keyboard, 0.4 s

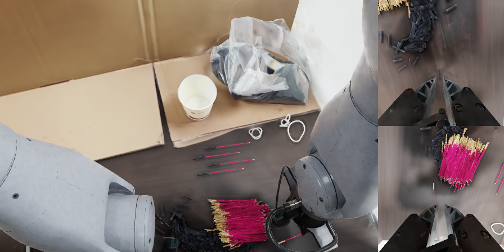R 196 796 176, 0 100 1, -35 -1 94, 9. L -97 817 115, 0 100 0, -1 0 -100, 12. Camera 845, 0 91 41, 100 0 0

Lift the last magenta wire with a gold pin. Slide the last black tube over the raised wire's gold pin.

R> d11 f10 s9 q1 x1 L> x1
